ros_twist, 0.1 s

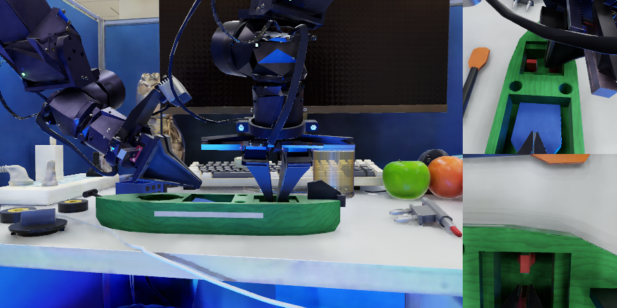R 388 -68 35, 31 -2 -95, -7 -100 0, 5. L 408 34 60, 0 -87 -49, -100 0 0, 0. Camera -33 -16 111, 100 0 -4, 0 -100 0

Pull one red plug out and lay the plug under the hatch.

right_twist: {linear: {x: 0.001, y: 0.002, z: 0.011}, angular: {x: 0.00, y: 0.00, z: 0.00}}
right_gripper: {position: 0.000}
left_twist: {linear: {x: 0.001, y: 0.002, z: -0.046}, angular: {x: 0.02, y: 0.01, z: -0.01}}
left_gripper: {position: 0.000}
